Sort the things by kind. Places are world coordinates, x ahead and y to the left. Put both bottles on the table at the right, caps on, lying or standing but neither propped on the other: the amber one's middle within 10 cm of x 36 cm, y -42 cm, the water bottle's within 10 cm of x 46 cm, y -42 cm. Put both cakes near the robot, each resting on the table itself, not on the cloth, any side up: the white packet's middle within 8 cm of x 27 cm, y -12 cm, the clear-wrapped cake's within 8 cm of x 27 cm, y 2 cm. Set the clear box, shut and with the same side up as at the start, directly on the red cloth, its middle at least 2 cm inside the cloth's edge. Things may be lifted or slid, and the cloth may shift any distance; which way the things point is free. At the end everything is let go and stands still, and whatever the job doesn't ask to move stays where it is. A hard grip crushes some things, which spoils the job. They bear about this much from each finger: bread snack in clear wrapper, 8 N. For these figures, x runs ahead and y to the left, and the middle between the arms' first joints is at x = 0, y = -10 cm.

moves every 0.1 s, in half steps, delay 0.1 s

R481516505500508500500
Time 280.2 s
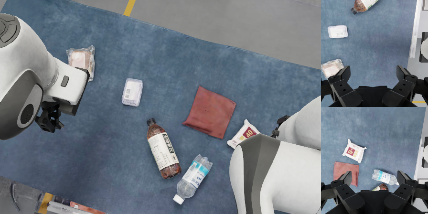C571 R562680278502600501473502404085e531597162 L442680308502600500474501404085e410597193

R462532513500516500500
R441550519500524500500
R427564523498528501500
R423574522499530502500
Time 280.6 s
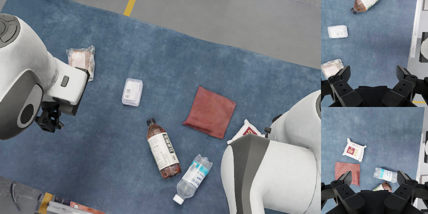C571 R558683279502600502466502406085e530597163 L442680308502600500474501404085e410597193

R425576521499532502500
R427574521499532502500
R427574521499532502500
R427572521501532502500
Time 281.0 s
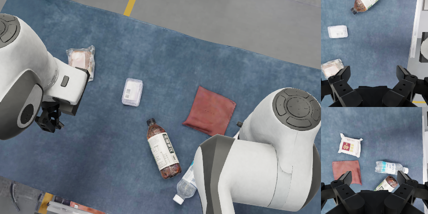C571 R547692282502600501453502412085e530595168 L442680308502600500474501404085e410597193

R425572521501532502500
R425572521499534502500
R425574521499534502500
R427574521499532502500
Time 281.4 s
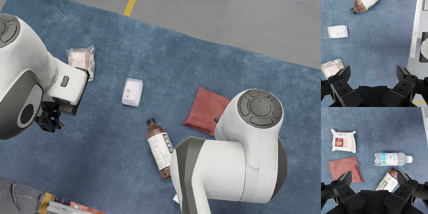C571 R537700286502600501440502420085e529593174 L442680308502600500474501404085e410597193

R427574521499532502500
R425574521499532502500
R425574521499532502500
R423572522499532504500
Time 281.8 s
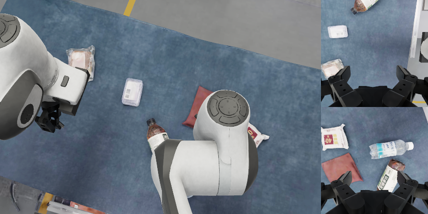C571 R527709289502600501428502430085e529591183 L442680308502600500474501404085e410597193

R422570524497534505500
R422570526497534505500
R421568531497534505500
R444552524497524505500
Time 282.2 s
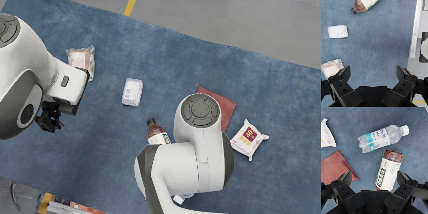C571 R516718291502600501418502443085e529590193 L442680308502600500474501404085e410597193

R453550526499522502500
R461546525498520501500
R463544525498520501500
R470536519498514501500
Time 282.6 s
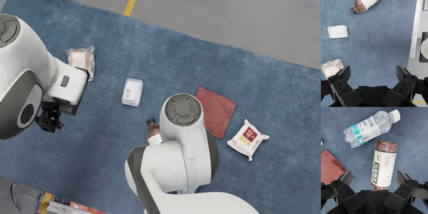C571 R509724293501600501412501452085e530589202 L442680308502600500474501404085e410597193

R472532518499512502500
R478530517498510501500
R480528516500510500500
R479526514500508500500
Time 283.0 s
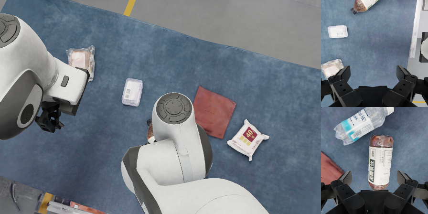C571 R505727295500600500409501458085e531590208 L442680308502600500474501404085e410597193

R481524514500508500500
R482524511498508501500
R483522513499508502500
R485522513499506502500
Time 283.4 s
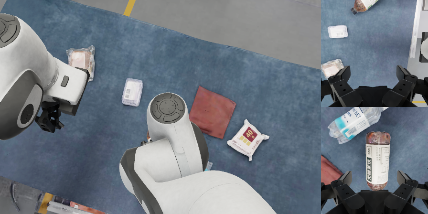C571 R502729295501600500408501461085e532590212 L442680308502600500474501404085e410597193

R489518512
R494516508
R496512507
R498510507
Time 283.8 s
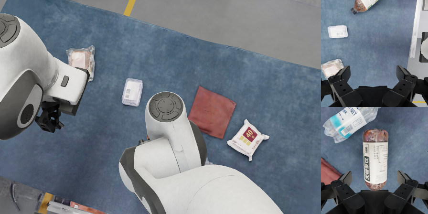C571 R501731296500600500407500463085e532591215 L442680308502600500474501404085e410597193

R498508507
R497508505
R497508505
R499508502
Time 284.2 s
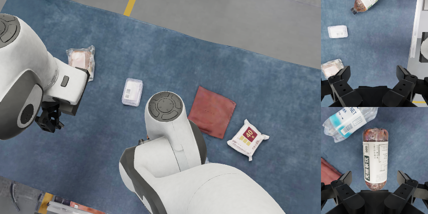C571 R501731297500600500407500463085e532591215 L442680308502600500474501404085e410597193

R499506502
hold
hold
hold
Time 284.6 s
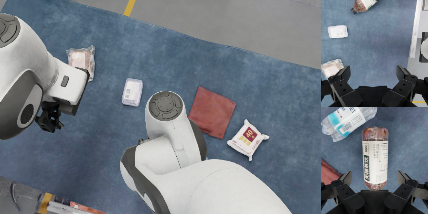C571 R501732297500600500407500463085e533591217 L442680308502600500474501404085e410597193

hold
hold
R501498498
R501498498
R501498498
R501498498
R501498498
R501498498
R501498498
R501498498
R501498498
R501498498
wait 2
R501500498
R501500496
R501500496
R500522494
R500544492
R498568494
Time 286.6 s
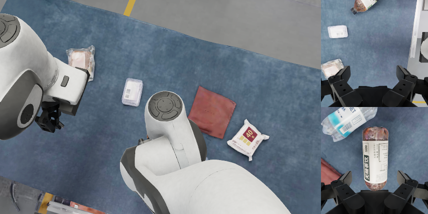C571 R501732297500600500407500463085e533592218 L442680308502600500474501404085e410597193

R495588497
R494600502
R493604504497502505500
R489596505497502505500
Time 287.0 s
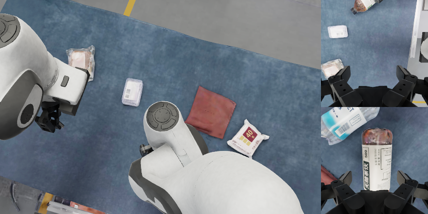C571 R502741295503600501407503462085e535594225 L442680308502600500474501404085e410597193

R488584508497502505500
R487558514
R489538520
R491522521501502504460e489516528
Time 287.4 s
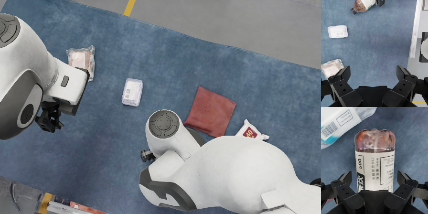C571 R502751293501600500407501463085e537598235 L442680308502600500474501404085e410597193

R493514521501502502460e485512519
R493510519501500502460
R492508515499500502460
R496508514499500502460
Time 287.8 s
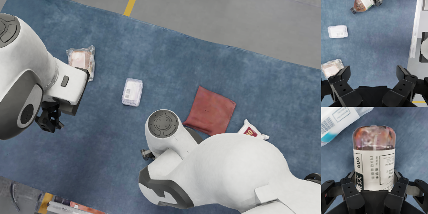C571 R501752294501600501407501464063e536599237 L442680308502600500474501404085e410597193

R497508513499500502460
R497490511499498502460
R498472509e490486474
R500452506e490476451
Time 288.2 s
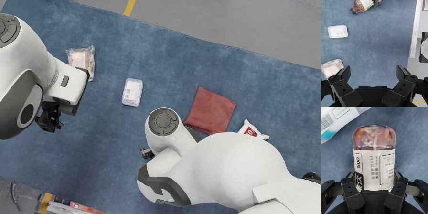C571 R501752295500600500407500464063e535599237 L442680308502600500474501404085e410597193

R499432504
R502414501
R506400498503498495490
R507416494505498495490
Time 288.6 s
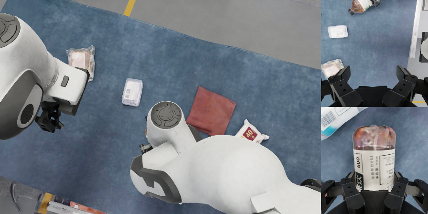C571 R499748297498600499407497464063e534597234 L442680308502600500474501404085e410597193

R510436493503498495490
R515458487503500495490
R518474484
R518480482
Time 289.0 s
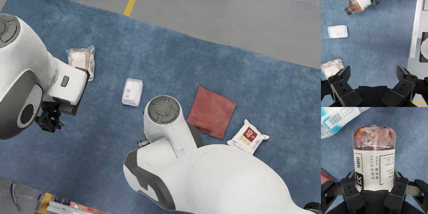C571 R498741298498600500407498464063e534595227 L442680308502600500474501404085e410597193

R517482485
R515480487
R510480493
R508484498
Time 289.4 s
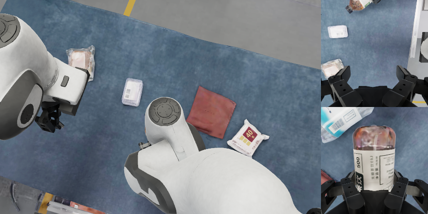C571 R500740296499600499407499464063e534594225 L442680308502600500474501404085e410597193

R502492499
hold
R498504501
R497506503
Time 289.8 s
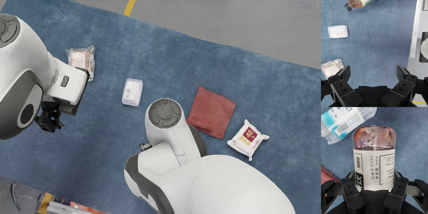C571 R501738296500600501407500464063e533593222 L442680308502600500474501404085e410597193

R497506503
R497506503
R501482502498490501490
R504458501498480501490
R527440494500468500490
R549428490502462499490
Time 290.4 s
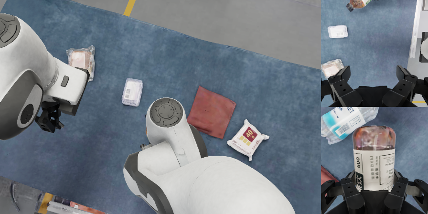C571 R501737295499600499409499459063e533592220 L442680308502600500474501404085e410597193

R572436484503460497490
R590450472503460497490
R600468465503458497490
R605480460503458497490
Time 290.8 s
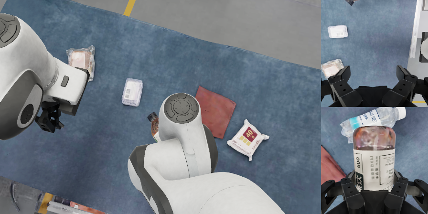C571 R510729294499600499419499441063e533590210 L442680308502600500474501404085e410597193

R603488460502458499490
R601490461502458499490
R598490464502458499490
R596490465504458499490
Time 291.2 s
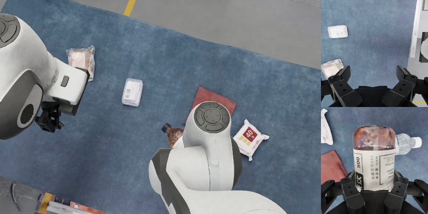C571 R523728289500600499431499427063e534589203 L442680308502600500474501404085e410597193

R597490466504458499490
R597490466504458499490
R599490468504458499490
R601490467503456497490
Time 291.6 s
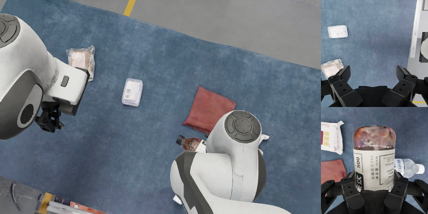C571 R538728284498600499450498414063e536589197 L442680308502600500474501404085e410597193

R601490467503456497490
R599492468503456497490
R598492466503456497490
R598492466503456497490
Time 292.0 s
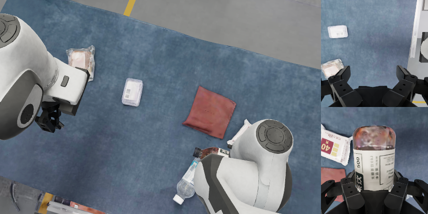C571 R552728279498600499469499405063e538589193 L442680308502600500474501404085e410597193

R598496466503456497490
R598498466501456498490
R595512469501456498490
R591524470501456498490
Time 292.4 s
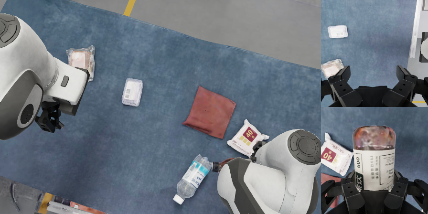C571 R566728274498600499490499401063e541589191 L442680308502600500474501404085e410597193

R578548476501456498490
R569570480501456496490
R551588488501458496490
R536592494499464496490
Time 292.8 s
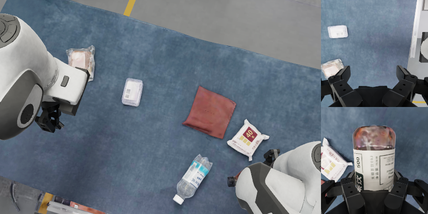C571 R577733270498600501510501401063e544589195 L442680308502600500474501404085e410597193

R525582499499470496490
R514572504499482496490
R509560510499490496490
R508550514501494498490
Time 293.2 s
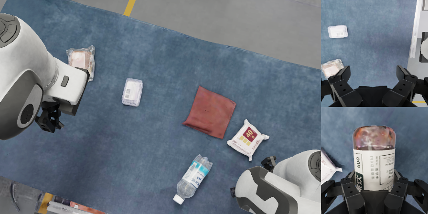C571 R579743268498600500523500403063e549590208 L442680308502600500474501404085e410597193

R511542516
R513532515
R511528516
R509526516
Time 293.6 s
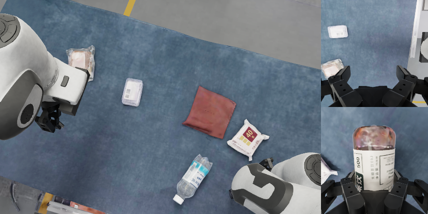C571 R580749268498600500524500403063e550591216 L442680308502600500474501404085e410597193

R507526517
R506526515
R508524512
R510520512
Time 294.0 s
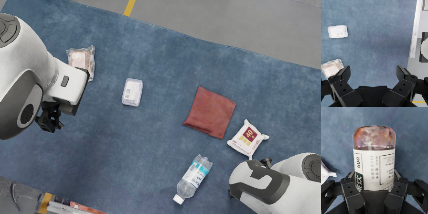C571 R579751268498600500525501403063e551593220 L442680308502600500474501404085e410597193

R512514511
R513510511
R513510509
R512510507
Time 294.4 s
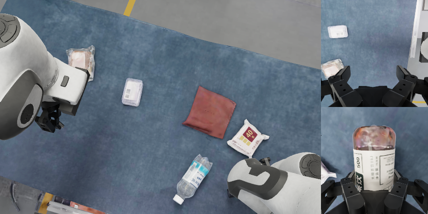C571 R579752269498600500525501403063e551593222 L442680308502600500474501404085e410597193

R512510507
R512510505499500496522
R509508504499500498522
R506508500498500499522
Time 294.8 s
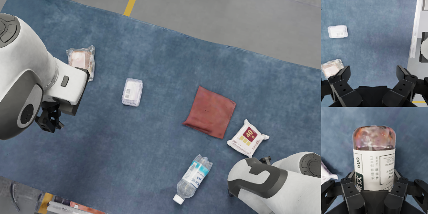C571 R580752270499600501525501403063e551593223 L442680308502600500474501404085e410597193

R503508497498500499515
R500506494498500499506
R498502494
R496498495
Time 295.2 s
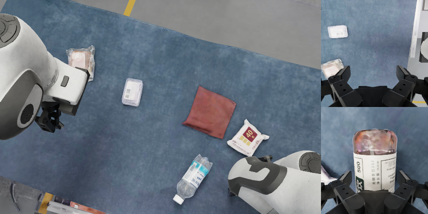C571 R581754270500600500526500403085e551594225 L442680308502600500474501404085e410597193

R496496499
R494496500
R492496500
R492496500
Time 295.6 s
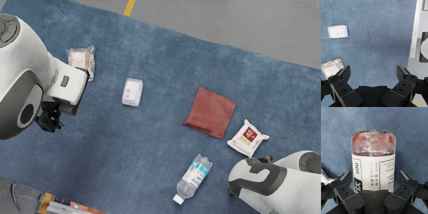C571 R581754270500600500526500403085e552594225 L442680308502600500474501404085e410597193

R495496497
R497496497
R499496496
R499496496
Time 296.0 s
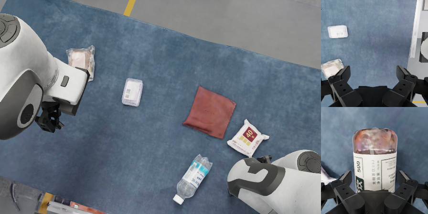C571 R581754270500600500525500403085e551594225 L442680308502600500474501404085e410597193

R497496497
R497496497
hold
hold
hold
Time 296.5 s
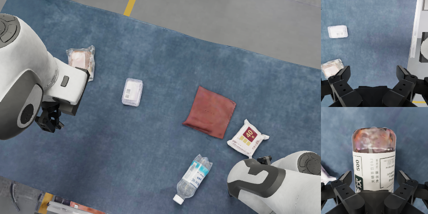C571 R581753270500600500525500403085e551594224 L442680308502600500474501404085e410597193

hold
R500474500
R500448500
R494420500501498502500
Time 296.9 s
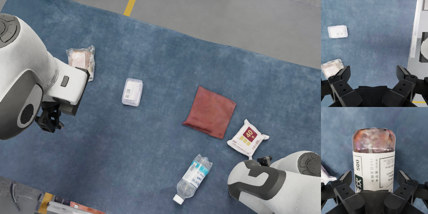C571 R581752270501600500526500403085e551593222 L442680308502600500474501404085e410597193

R484402502
R466398503503488503500
R451400502503480503500
R432418501502474501500
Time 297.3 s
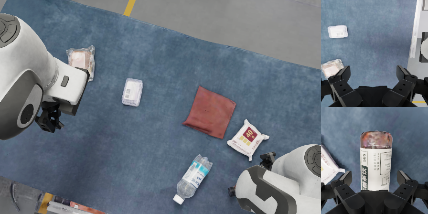C571 R580741271501600499529499404085e549590206 L442680308502600500474501404085e410597193

R415436501501470502500
R401460503501468502500
R397478504500468500500
R397490504500466500500
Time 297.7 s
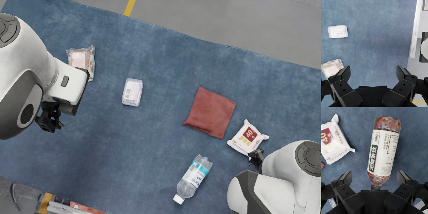C571 R569732271500600501543501410085e546589191 L442680308502600500474501404085e410597193

R399498504498468501500
R400500506498468501500
R400500507498468501500
R398502508498470501500
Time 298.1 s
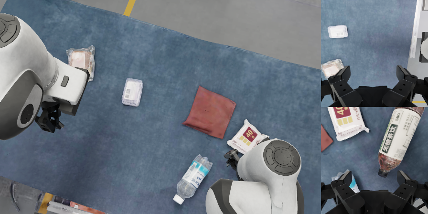C571 R554731272501600501558500419085e545589188 L442680308502600500474501404085e410597193

R396502509499470502500
R425502507499480502500
R431502507499482502500
R438504507499482502500
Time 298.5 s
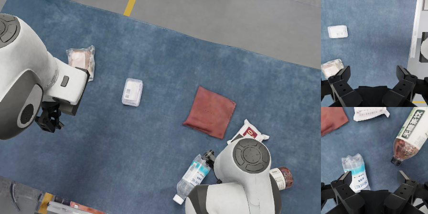C571 R542731273501600501569500428085e545589188 L442680308502600500474501404085e410597193

R438506509499482502500
R451506510499486502500
R457506510499488502500
R462508513499490502500
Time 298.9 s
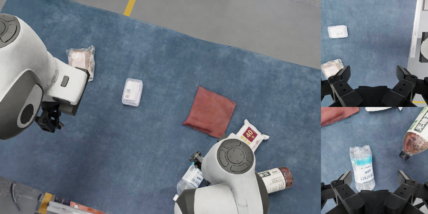C571 R535731273501600501575500434085e546589188 L442680308502600500474501404085e410597193

R465508514499490502500
R465508514499490502500
R467508516499492502500
R468508517499492502500
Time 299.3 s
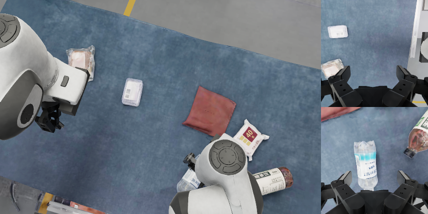C571 R530731272501600501578500437085e546589189 L442680308502600500474501404085e410597193

R470508519499492502500
R471508521499492502500
R476506519499494502500
R480506518499494502500
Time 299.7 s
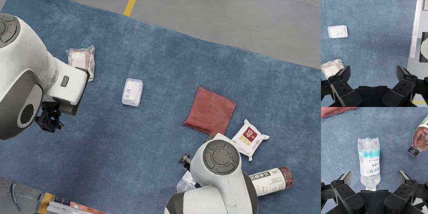C571 R528732272501600501580500439085e545589190 L442680308502600500474501404085e410597193

R486506518
R488506518
R488506518
R488506518
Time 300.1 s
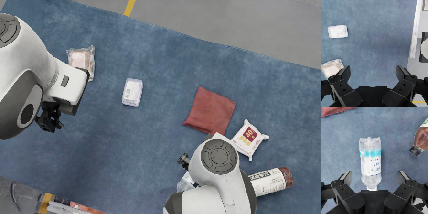C571 R527732273501600501580500440085e545589191 L442680308502600500474501404085e410597193

R490506515
R494506510
R497504505
hold
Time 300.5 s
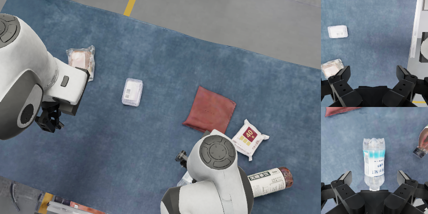C571 R525732275499600500581501441085e544589194 L442680308502600500474501404085e410597193

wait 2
R501496498
R501496498
R501496498
R501496498
R501496498
R501496498
hold
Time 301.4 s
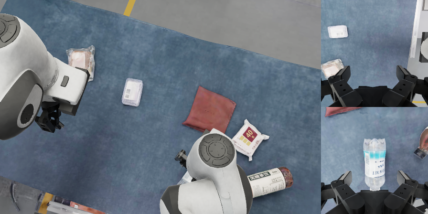C571 R525733275500600500581500441085e543589195 L442680308502600500474501404085e410597193

R501500496
R503500495
R502502493
R503502495
R501502496
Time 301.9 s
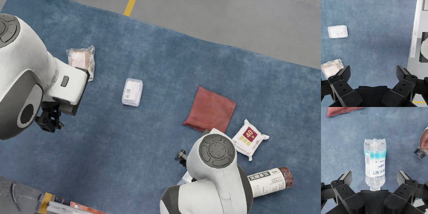C571 R525732275499600500581501441085e544589194 L442680308502600500474501404085e410597193

hold
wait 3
R498522501
R496544501
R496570501
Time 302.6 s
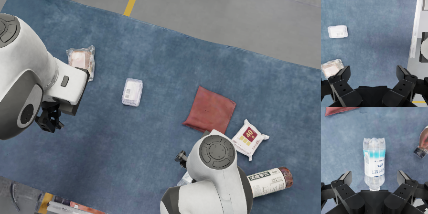C571 R525733274499600500581501441085e544589194 L442680308502600500474501404085e410597193

R496590501
R497600503
R495604504
R496596507
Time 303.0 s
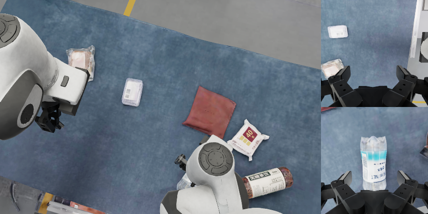C571 R525742274499600502580502440085e540589206 L442680308502600500474501404085e410597193

R496586509
R496562514
R493542519
R493526519499498498460
